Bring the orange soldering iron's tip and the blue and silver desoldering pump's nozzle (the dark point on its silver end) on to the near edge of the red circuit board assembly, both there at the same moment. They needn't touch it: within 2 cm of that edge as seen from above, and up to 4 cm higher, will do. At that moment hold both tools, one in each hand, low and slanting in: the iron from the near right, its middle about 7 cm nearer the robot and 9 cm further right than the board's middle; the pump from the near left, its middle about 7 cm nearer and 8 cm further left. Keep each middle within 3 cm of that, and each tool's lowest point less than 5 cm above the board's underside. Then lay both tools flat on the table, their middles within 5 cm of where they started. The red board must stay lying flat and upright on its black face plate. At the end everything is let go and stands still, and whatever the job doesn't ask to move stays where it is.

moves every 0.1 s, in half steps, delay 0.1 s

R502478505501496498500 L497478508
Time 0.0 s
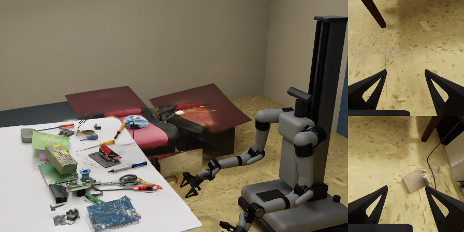C520 R515817771426566490467476591089e629764799 L560817635435566464469519593089e667763684

R506460513501492496500 L497458516503498499500
R508428520500484494500 L490422528505498498500
R514412526501480490500 L489404538508498496500
R513398536503478491500 L486390542507498498500
R513398536503478491500 L484386539505498498500
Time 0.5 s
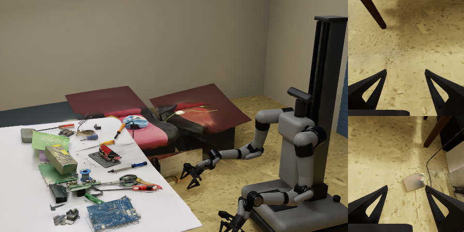C520 R517801772430569481455478586089e629760808 L560802640438570465468517593089e666763685

R514396532503478491500 L483388543507498498500e457494521
R510390531503478492500 L482386545507498498500e449490525
R511396529503480492500 L484390541508498501500
R511404529505480491500 L483394536506498500500
R511418523503482491500 L488410530
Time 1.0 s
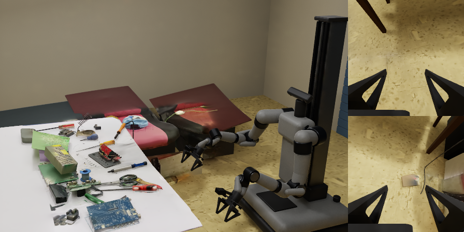C520 R521775779440574469437481576089e624748825 L557776650441574468466513593089e657760687

R507426522502486494500 L488420530504500499500
R509436518502488494500 L491432526
R511442517502488494500 L493436514501498503500
R506460513501494496500 L502460507504496495500
R504452514501494496500 L502454513505498493500
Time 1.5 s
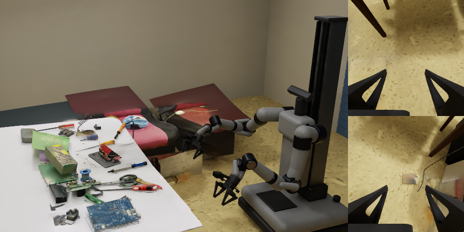C520 R522759782447577464428482567089e621734833 L554759656440574470466511594089e649753687

R511448512500490494500 L499450516503498499500
R506458515501492496500 L501458515504498495500
R502452513501492496500e506420515 L500456519505498493500
R509446516501490492500 L500448519503498497500
R506456513502494494500 L500458517505498493500
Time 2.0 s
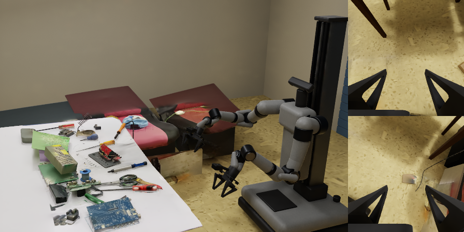C520 R524750784453578460423484561089e623720836 L553749659441575471465509593089e648741690

R504450514501494498500 L503454516505498493500
R507442517499490496500 L500448517503498497500
R505458516502494494500 L500458517504498495500
R503452516501494496500 L500452517505498493500
R508440513501490496500 L498446518503498497500
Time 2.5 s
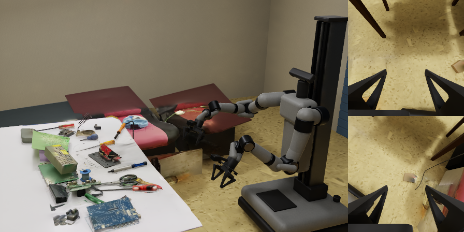C520 R525741786458580457418487556089e624704839 L552740663442577472465507593089e647730694

R503452516501494496500 L500456517504498495500
R503452516501494496500 L502452518505498493500
R509444516500490494500 L500448519503498497500
R506454513501492496500 L500458517505500493500
R503448516501492496500 L500452517505500493500
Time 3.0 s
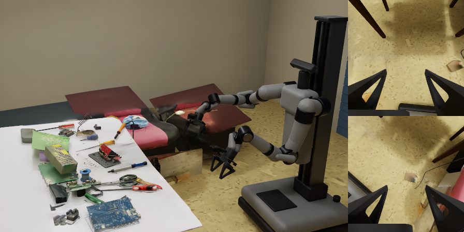C520 R526730788463581454414489549089e625690841 L551729667444578473464506593089e645717698

R507438515502490494500 L498444518503498497500
R506454515502494494500 L501452515502498494500
R503446516501492496500 L500448519504498493500
R507438517502490494500 L499444521503498497500
R506452515501494496500 L500456519504500495500
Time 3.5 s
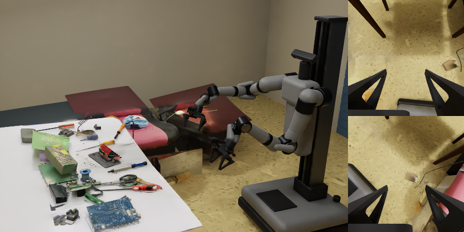C520 R528720790470582452410492542089e625675842 L550719670446580474463505593089e644705702

R503446516501492498500 L500450517504500493500
R506436519501490496500 L500444519503498497500
R505454516502494494500 L501452515504498495500
R500446517501492496500 L500448519504500493500
R507436517502488494500 L499442521503498497500
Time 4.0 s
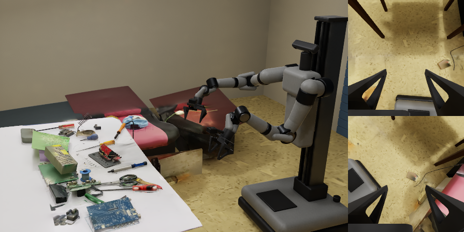C520 R529709793476583450407494536089e626661844 L549709675447581476463503593089e642692706

R506448515503492497500 L500452517504498495500
R502442518503492499500 L501448522506500494500
R506432519501490496500 L499440521503498497500
R505452516502494494500 L502452513504498495500
R501448515501494496500 L500448517504500493500
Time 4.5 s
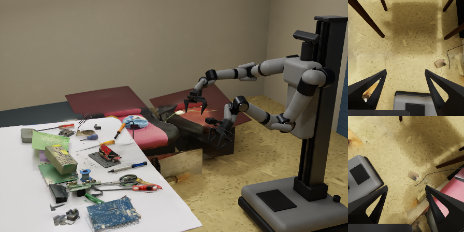C520 R531699795482584449404496528089e625647844 L548699678449583477462502592089e641680710

R508442513502490494500 L500442519504498493500
R505438516501490496500 L500442519504498495500
R502446518503492497500 L499450521506500496500
R500464513 L505472510504500495500
R502480507 L505488504
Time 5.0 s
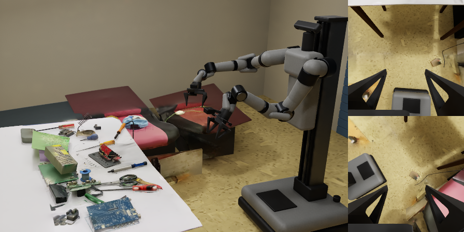C520 R532688798488585448402499521089e625633844 L547686683450584479462500592089e639666713

R500492506 L506500500
R500498506 L506504500
R500498506 L506506500
R502498507 L506504500
R501498504 L504502499
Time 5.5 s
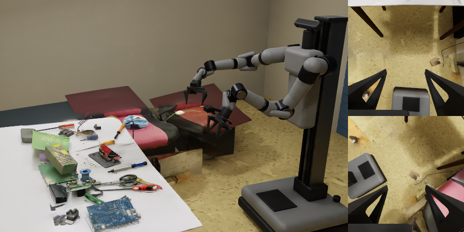C520 R532686798489585449402499520089e624631844 L547686683451585480462500592089e639664714

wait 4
B505499500
B510499501
B515498502
B518498502
B519497502
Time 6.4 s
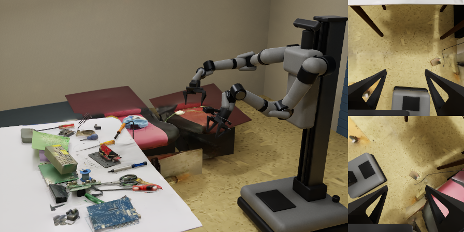C520 R530686797489585449402500520089e622631844 L546686683451585480462500592089e638664713

B519497502
B519497502
B519497502
B520497502
B520497502
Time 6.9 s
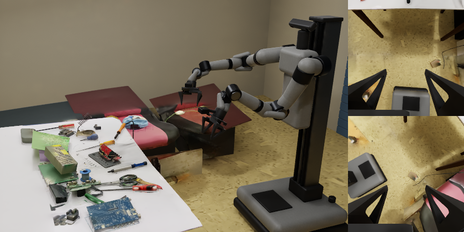C520 R524686795489585449402500520089e616631842 L540686681451585479461500592089e632664712

B520497502
B520497502
B519497502
B519497502
B519497502
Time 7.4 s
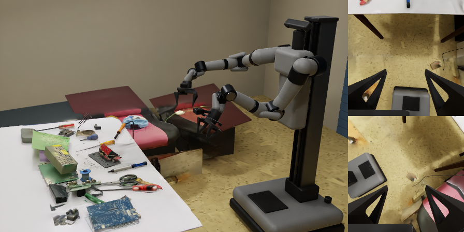C520 R517686793490585449402500519089e609631840 L534686678452585479461500592089e626664710

B519497502
B520497502
B520497502
B520497502
B520497502
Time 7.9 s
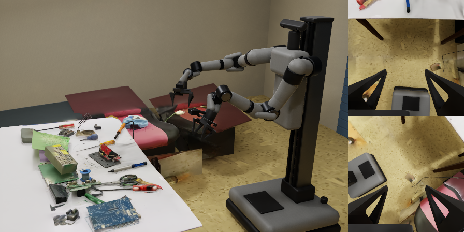C520 R511686791490585449402500519089e602631839 L528686676452585479460500592089e620664708

B519497502
B519497502
B519497502
B519497502
B519497502
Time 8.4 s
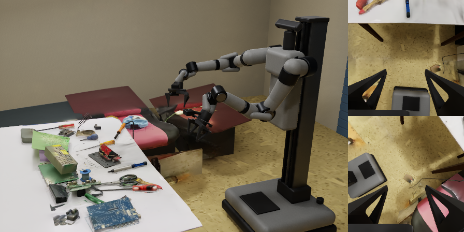C520 R504686789490585449402500518089e596631837 L523686674452585478460500591089e614664707

B519497502
B520498502
B520498502
B520497502
B520497502
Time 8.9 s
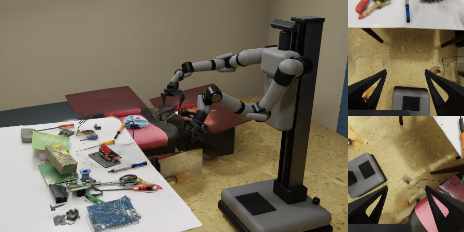C520 R498686786491585449402500518089e589631835 L517686672452585478459500591089e608664705

B519497502
B519497502
B519497502
B519497502
B519497502
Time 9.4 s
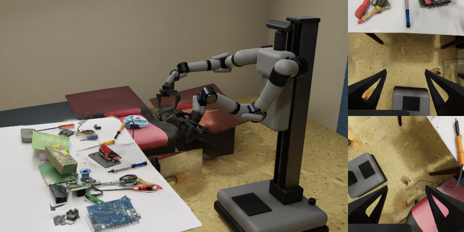C520 R492686784491585449401500517089e583631833 L512686670452585478459500591089e603664704

B520497502
B520497502
B520497502
B520497502
B519497502
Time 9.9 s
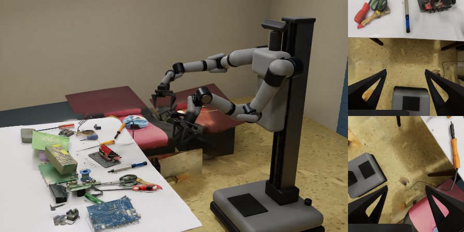C520 R485686782491585448401500517089e576631831 L505686668452585478458500591089e596664702

B519497502
B519497502
B519497502
B519497502
B520497502
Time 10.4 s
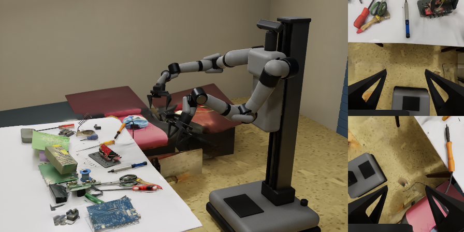C520 R479686780491585448401500516089e569631830 L500686665452585478458500591089e590664700

B520497502
B520497503
B520497502
B519497502
B519497502
